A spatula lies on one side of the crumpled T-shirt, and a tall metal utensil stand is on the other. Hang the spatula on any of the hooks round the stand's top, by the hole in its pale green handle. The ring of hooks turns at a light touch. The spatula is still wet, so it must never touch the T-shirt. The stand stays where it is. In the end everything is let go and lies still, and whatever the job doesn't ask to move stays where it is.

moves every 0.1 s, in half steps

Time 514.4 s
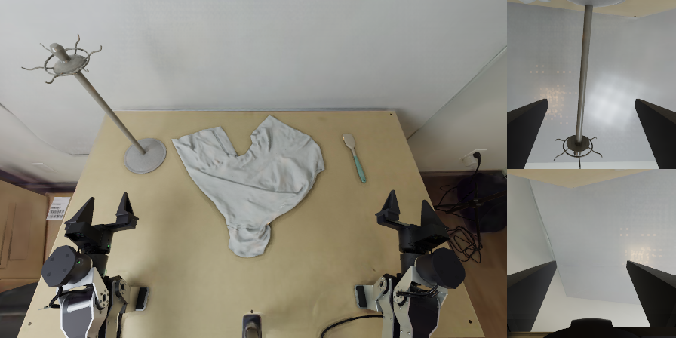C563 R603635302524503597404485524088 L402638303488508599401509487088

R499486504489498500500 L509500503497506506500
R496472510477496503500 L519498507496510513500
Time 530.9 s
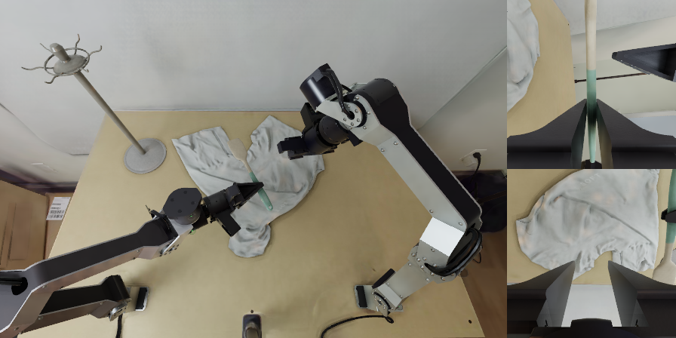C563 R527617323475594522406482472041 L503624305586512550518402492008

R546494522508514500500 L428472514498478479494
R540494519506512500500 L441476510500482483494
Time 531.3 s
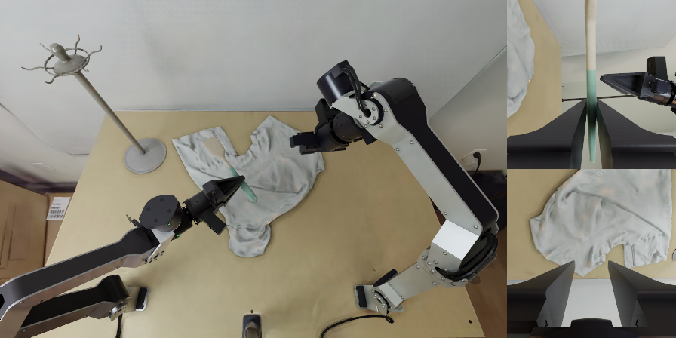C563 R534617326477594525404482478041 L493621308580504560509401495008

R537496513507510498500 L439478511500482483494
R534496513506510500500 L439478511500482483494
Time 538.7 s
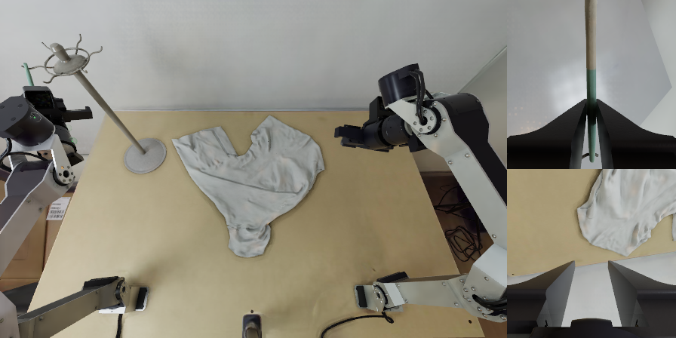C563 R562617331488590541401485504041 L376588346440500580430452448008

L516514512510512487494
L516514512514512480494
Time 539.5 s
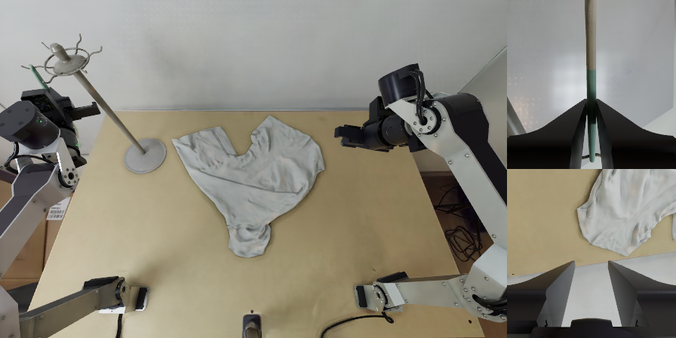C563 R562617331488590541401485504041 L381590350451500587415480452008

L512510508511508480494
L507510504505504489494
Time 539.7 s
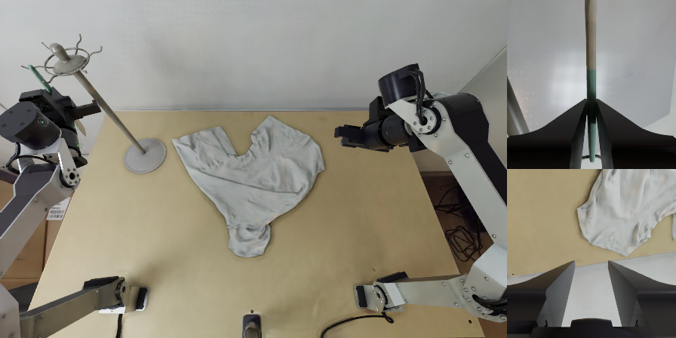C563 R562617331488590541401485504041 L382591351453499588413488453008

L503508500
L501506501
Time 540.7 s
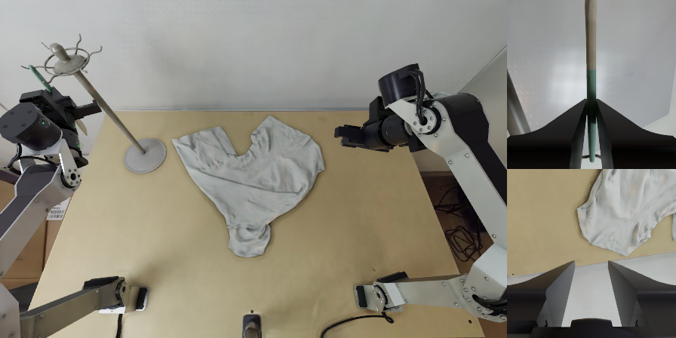C563 R562617331488590541401485504041 L382591351453498588412489453008

hold
L500502500500500500540
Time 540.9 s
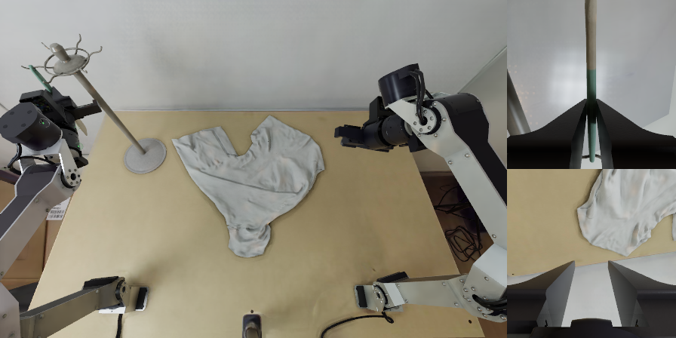C563 R562617331488590541401485504041 L382591351453499588412488453013

L500502500500500500540
L500500500500500500529
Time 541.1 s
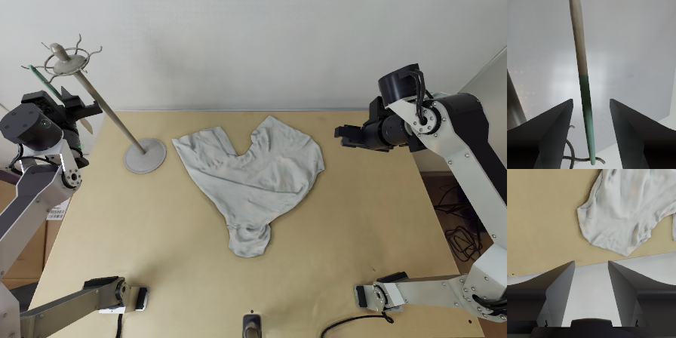C563 R562617331488590541401485504041 L382592351453499588412488453041

L500496500500500500509
L500494500
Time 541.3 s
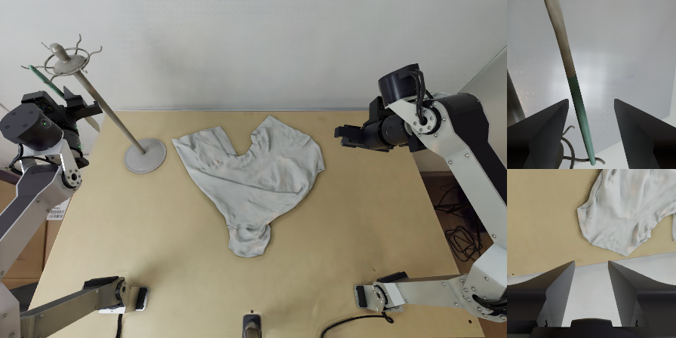C563 R562617331488590541401485504041 L382592351453499588412488453046

hold
L500496500
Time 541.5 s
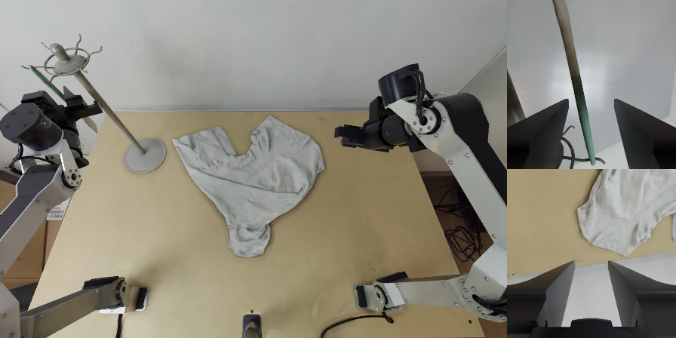C563 R562617331488590541401485504041 L382592351453499588412488453046

L509498479
L519498457
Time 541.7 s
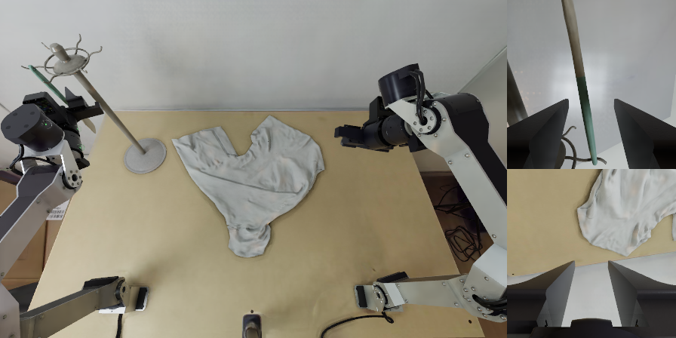C563 R562617331488590541401485504041 L383593349453500588412488454046

L521498446
L519494446
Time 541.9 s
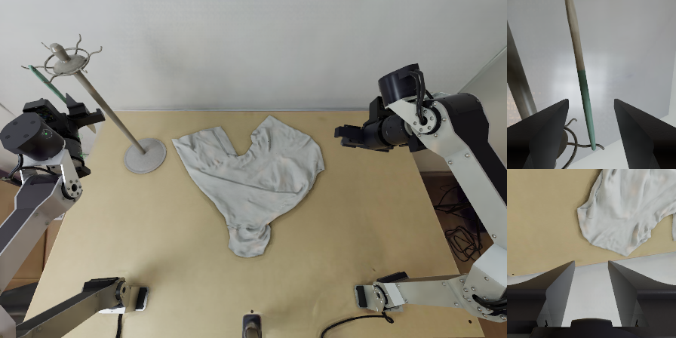C563 R562617331488590541401485504041 L385592345453500588412488454046

L516496454
L511498466
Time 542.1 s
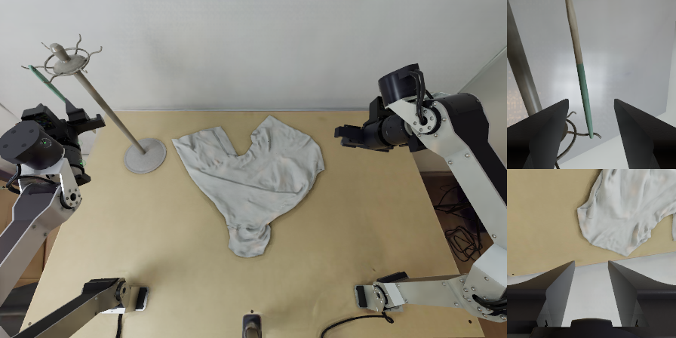C563 R562617331488590541401485504041 L387592341453500588412488454046

L509498473
L507500476
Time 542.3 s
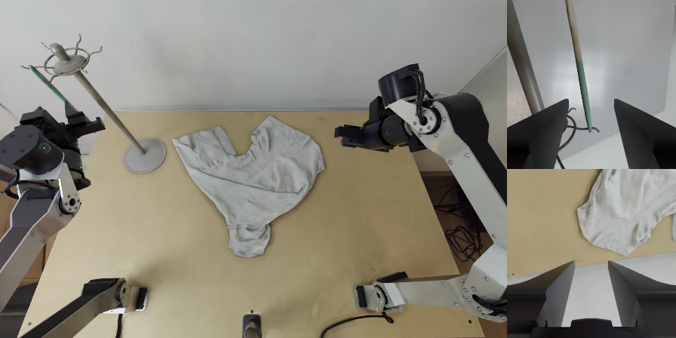C563 R562617331488590541401485504041 L388592339453500588412488454046

L508500480
L507500481
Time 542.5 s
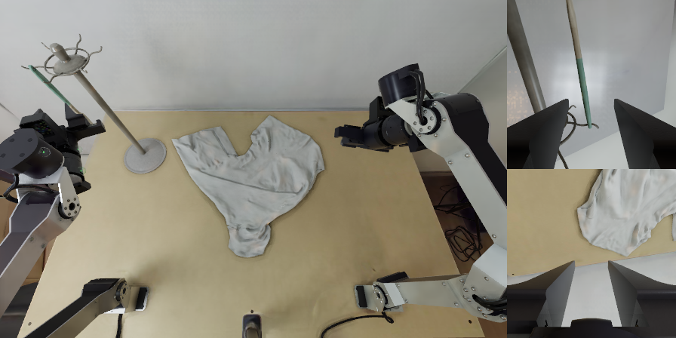C563 R562617331488590541401485504041 L388592337453500588412488454046

L505502483
L505502483
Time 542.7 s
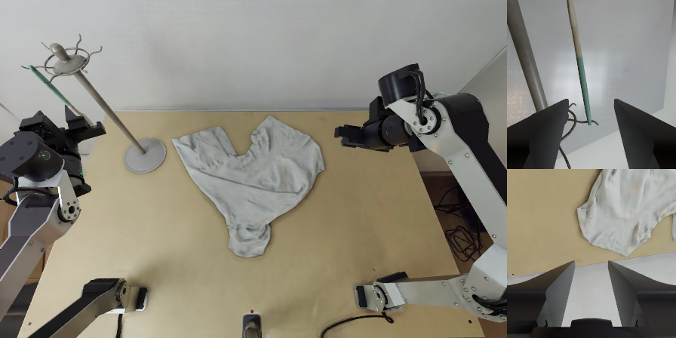C563 R562617331488590541401485504041 L389592336453500588412488454046

L505502483
L503502489
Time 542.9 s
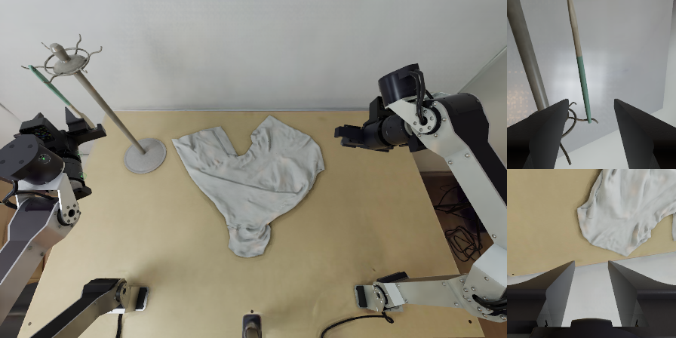C563 R562617331488590541401485504041 L390592334453500588412488454046

L500500494
hold
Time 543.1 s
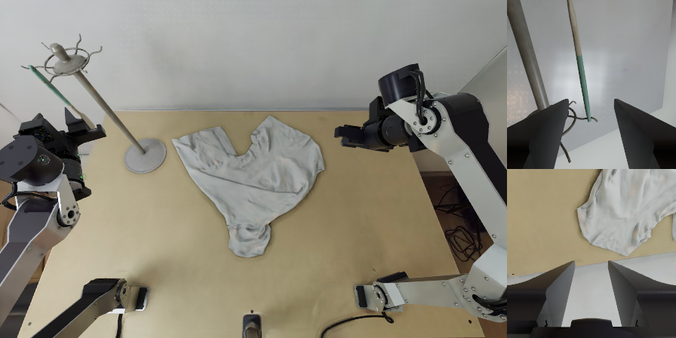C563 R562617331488590541401485504041 L390592334453500588412488454046

hold
hold
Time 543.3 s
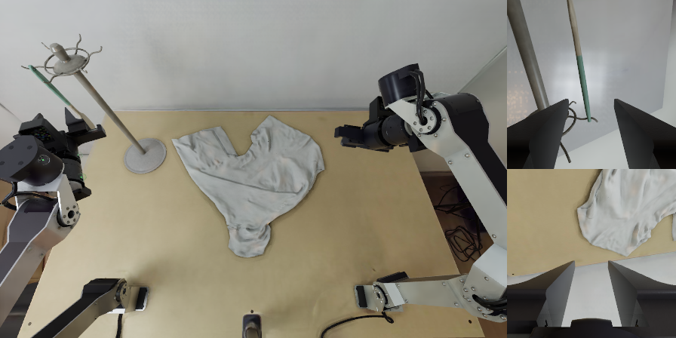C563 R562617331488590541401485504041 L390592334453500588412488454046

hold
hold
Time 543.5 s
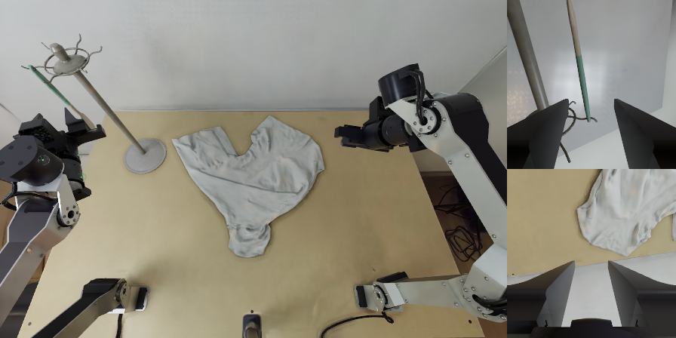C563 R562617331488590541401485504041 L390592334453500588412488453046

hold
hold
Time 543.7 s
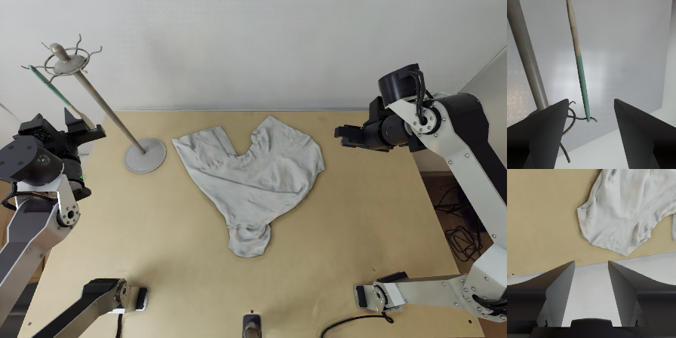C563 R562617331488590541401485504041 L390592334453500588412488453046

hold
hold
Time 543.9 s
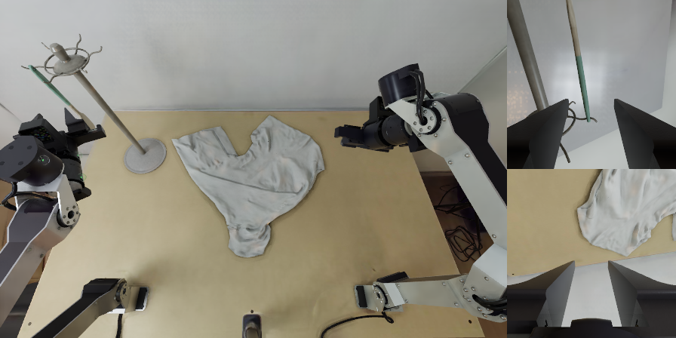C563 R562617331488590541401485504041 L390592334453500588412488453046

hold
hold
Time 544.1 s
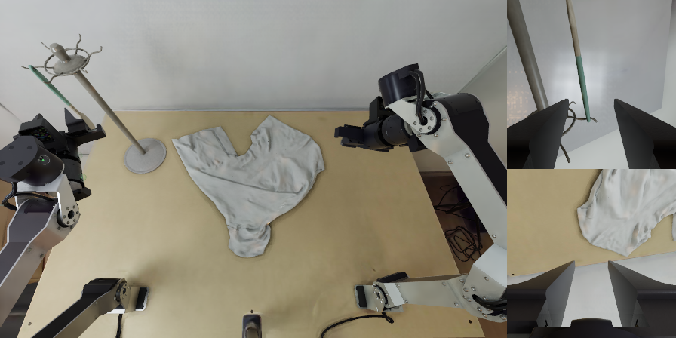C563 R562617331488590541401485504041 L390592334453500588412488453046

done
